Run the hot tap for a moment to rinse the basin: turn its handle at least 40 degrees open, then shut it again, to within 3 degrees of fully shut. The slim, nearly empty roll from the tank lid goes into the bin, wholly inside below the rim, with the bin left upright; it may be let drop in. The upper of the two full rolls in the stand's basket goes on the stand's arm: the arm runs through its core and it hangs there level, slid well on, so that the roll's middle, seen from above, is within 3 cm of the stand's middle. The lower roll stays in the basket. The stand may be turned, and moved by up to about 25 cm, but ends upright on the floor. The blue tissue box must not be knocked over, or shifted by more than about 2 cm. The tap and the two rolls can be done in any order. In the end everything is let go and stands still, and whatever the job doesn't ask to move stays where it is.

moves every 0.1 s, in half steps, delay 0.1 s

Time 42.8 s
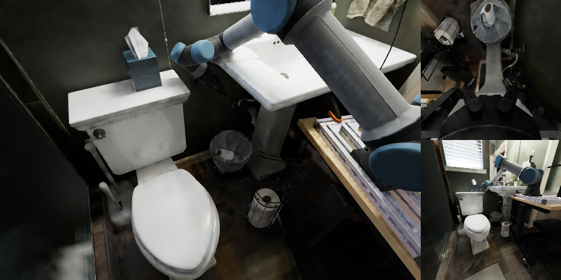C546 R521642469571570513482501598070

hold
R496494490498496502500
R495490478498492506500
R491486468498488508500
R490482461498486510500
R488478459498484510500
R488476459497484512500
R488478461498484510500
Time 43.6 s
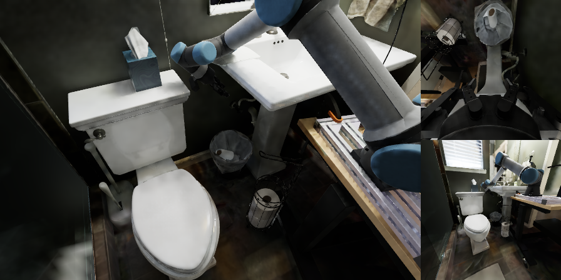C546 R520641464567572515476501597070

R488478461497486512500
R488478461497486512500
R488478459497486512500
R488476459497484512500
R488476459495484512500
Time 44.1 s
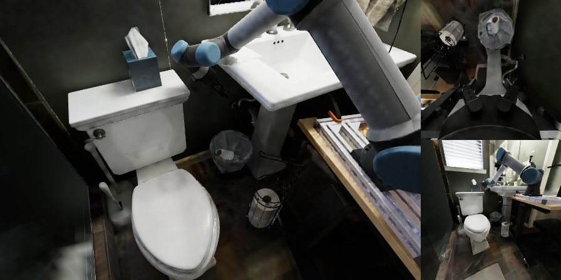C546 R518639458562576519469502595070

R488476457495484512500
R488478461497486512500
R488478461497486512500
R486478461495488514500
R486478459495488516500
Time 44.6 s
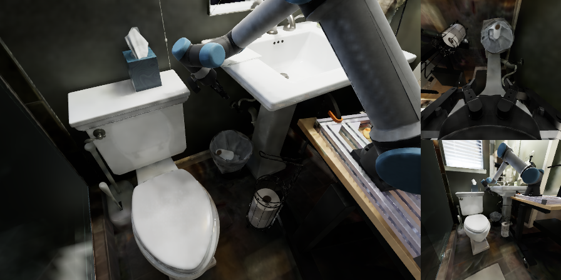C546 R517636451556580522461502592070

R486478457495488516500
R486478457495490516500
R486478457495490516500
R488480463495492514500
R486482465493494516500
